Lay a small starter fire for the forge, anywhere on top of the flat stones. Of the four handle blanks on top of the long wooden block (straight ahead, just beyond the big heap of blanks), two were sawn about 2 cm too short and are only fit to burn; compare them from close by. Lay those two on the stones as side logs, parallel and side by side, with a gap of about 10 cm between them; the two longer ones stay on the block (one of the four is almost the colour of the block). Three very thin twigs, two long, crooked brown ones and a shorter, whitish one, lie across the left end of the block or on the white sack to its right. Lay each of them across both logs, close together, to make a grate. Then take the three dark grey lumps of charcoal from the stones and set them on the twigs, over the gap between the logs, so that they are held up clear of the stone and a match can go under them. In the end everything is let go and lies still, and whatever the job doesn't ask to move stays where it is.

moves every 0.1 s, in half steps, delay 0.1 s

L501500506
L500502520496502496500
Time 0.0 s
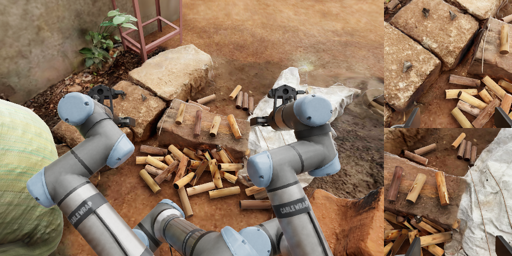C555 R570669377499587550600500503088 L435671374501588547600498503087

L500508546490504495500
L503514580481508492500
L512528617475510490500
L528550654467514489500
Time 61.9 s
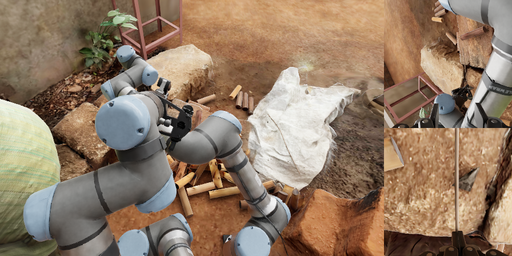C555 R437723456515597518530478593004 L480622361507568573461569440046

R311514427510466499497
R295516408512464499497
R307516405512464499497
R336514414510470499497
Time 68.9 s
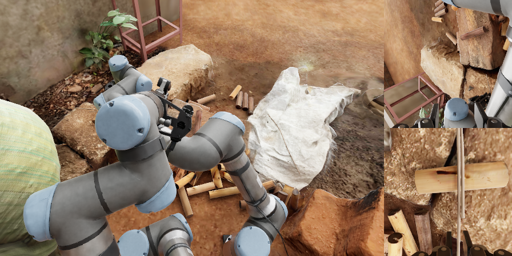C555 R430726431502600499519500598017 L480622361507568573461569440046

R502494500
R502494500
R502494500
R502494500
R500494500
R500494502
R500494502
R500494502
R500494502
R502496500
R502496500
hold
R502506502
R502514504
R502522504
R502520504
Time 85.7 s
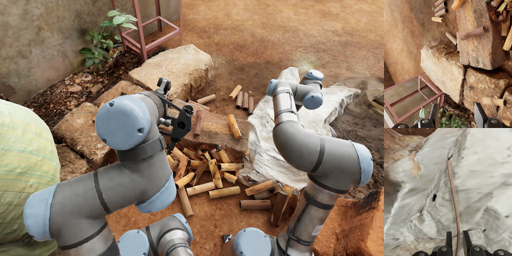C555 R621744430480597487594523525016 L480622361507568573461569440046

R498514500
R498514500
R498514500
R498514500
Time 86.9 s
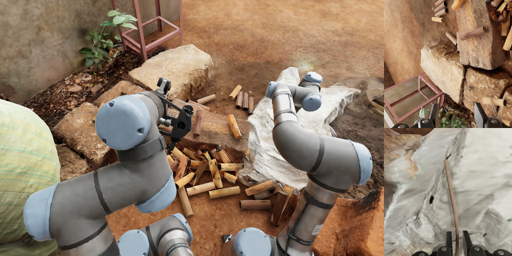C555 R621746430480597487594523525016 L480622361507568573461569440046

R498508502
R498506502
R498506502
R498504502
R498504502
R498504502
R498504500
R498504500
R498504500
R498504500
R498504500
R498504500
R498504500500500500484
R500504500500500500484
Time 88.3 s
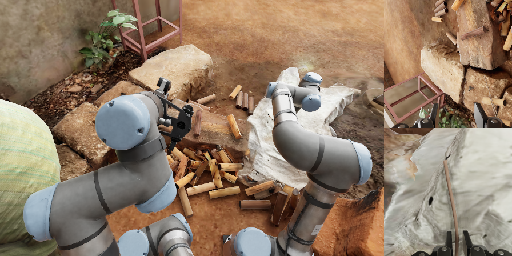C555 R621747430480597487594523525016 L480622361507568573461569440046

R500504500500500500484
hold
R498502498500500500492
R500502498500500500495
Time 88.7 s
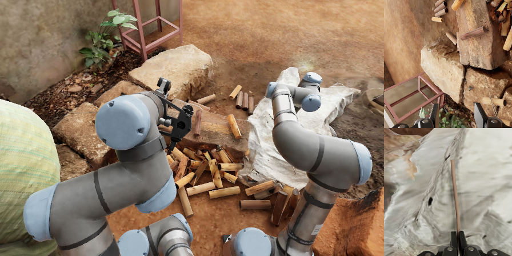C555 R621747430480597487594522525006 L480622361507568573461569440046

R500502498500500500495
R500500498500500500495
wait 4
R500488498
R500476498
R500472498
R500462500
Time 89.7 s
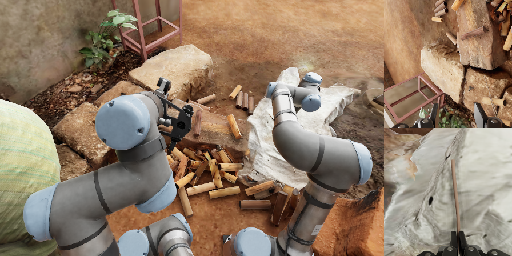C555 R621746430480597487594523525006 L480622361507568573461569440046

R500456502
R500456500
R500464500
R500474500
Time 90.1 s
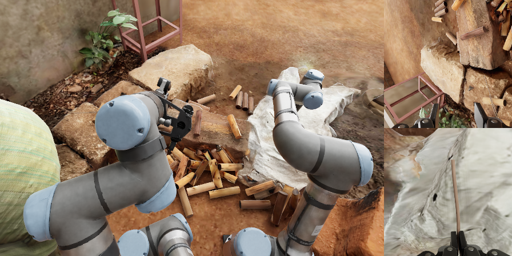C555 R621742430480597487594523525006 L480622361507568573461569440046

R500484500
R500490500
R500494500
hold
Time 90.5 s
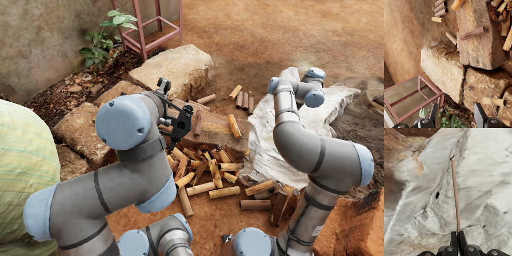C555 R621740430480597487594522525006 L480622361507568573461569440046

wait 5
R498500502
R493500509500502498495
R483498516498504496495
R472494527498508496495
R459492538495512494495
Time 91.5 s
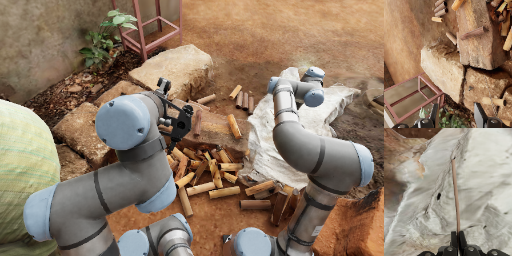C555 R619739431481597487595522524006 L480622361507568573461569440046

R446492549495516492495
R433490558493520491495
R418488568493524489495
R402486575493526489495
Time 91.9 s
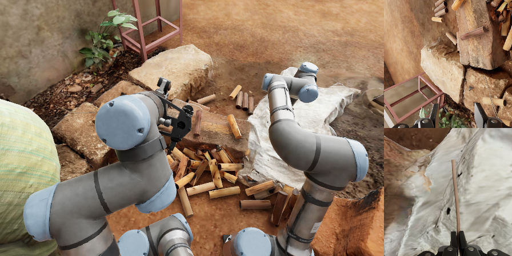C555 R613737437483598487597519517006 L480622361507568573461569440046

R389484580493530487495
R373482586495534484495
R359480589495536484495
R345478590494540482495
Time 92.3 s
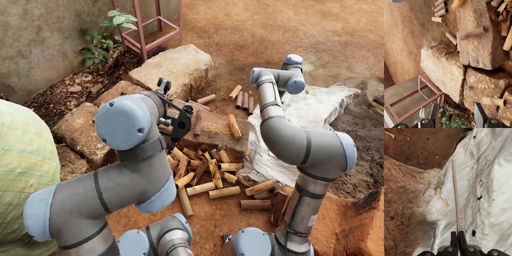C555 R599735447487598486599513504006 L480622361507568573461569440046

R331476589496542482495
R319476586496544480495
R305474584498546480495
R294474577500546480495
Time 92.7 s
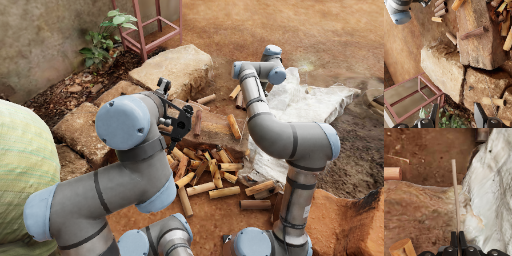C555 R578731458492599487599506486006 L480622361507568573461569440046

R281472570502548480495
R273472562502550482495
R264472553504552482495
R255472544507552483495
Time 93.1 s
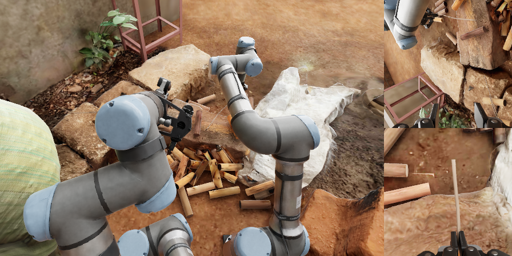C555 R552727467498599489594498466006 L480622361507568573461569440046

R250472532509552483495
R247472519509554483495
R244472507511554485495
R245472495511554487495
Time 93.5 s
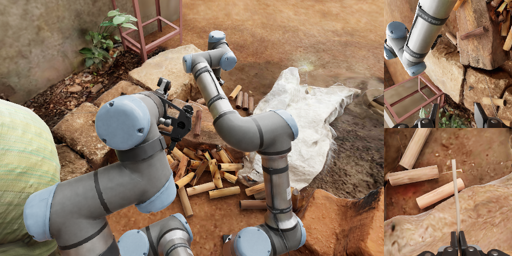C555 R522723471503600492584494446006 L480622361507568573461569440046

R245474483513552489495
R249474472513552489495
R254476462513550491495
R261476451513550493495
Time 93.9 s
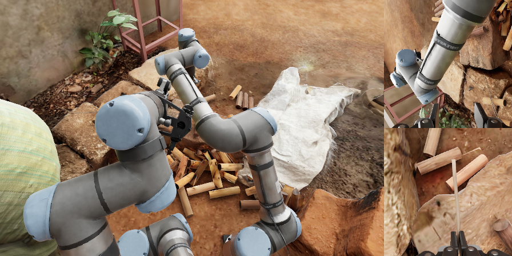C555 R488719469506600497568494427006 L480622361507568573461569440046

R270478442514548495495
R279478435514546497495
R291480430514544497495
R303482427514542499495
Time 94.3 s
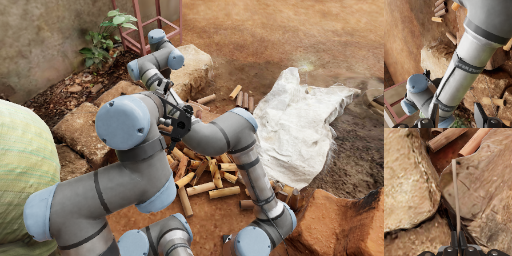C555 R464716462508600501554497416006 L480622361507568573461569440046

R317484424514540499495
R330486423512538499495
R347488425512534501495
R363490428510530501495
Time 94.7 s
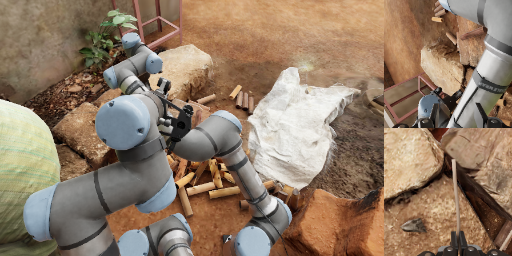C555 R442713454509599506540502408006 L480622361507568573461569440046

R380492432510528501495
R396492441508524501495
R415496449506520501495
R434498460504516502495
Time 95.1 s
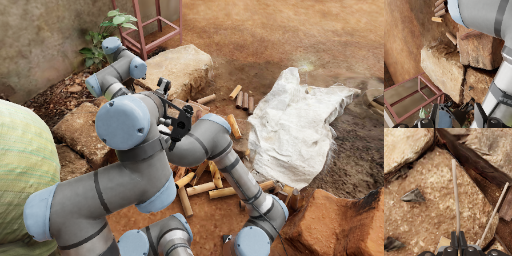C555 R428712446508599509529506404006 L480622361507568573461569440046

R453500470504510500495
R470502481502506500495
R483504489
R491506495
